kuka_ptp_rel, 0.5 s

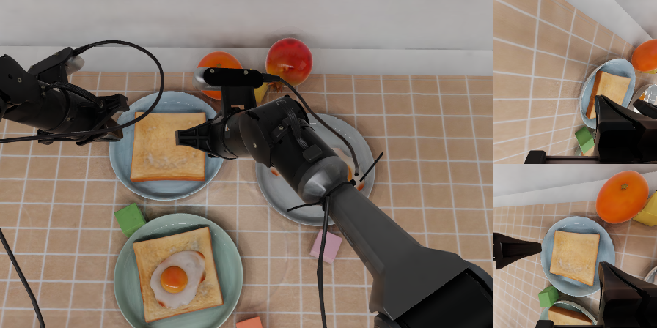R joints 34 134 -109 12 45 20, 444 53 56, 29 37 -88, 21 -92 -32, 0. L joints -1 122 -89 -29 54 -1, 451 204 55, 17 -39 -91, 23 -88 42, 0. Camera 157 -13 757, 34 2 -94, 5 -100 -1

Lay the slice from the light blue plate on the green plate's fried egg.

R: PTP_REL {A1 -0.10, A2 0.28, A3 1.81, A4 0.56, A5 -2.03, A6 -0.81}
L: PTP_REL {A1 -0.04, A2 0.33, A3 2.64, A4 -1.19, A5 -2.58, A6 1.92}
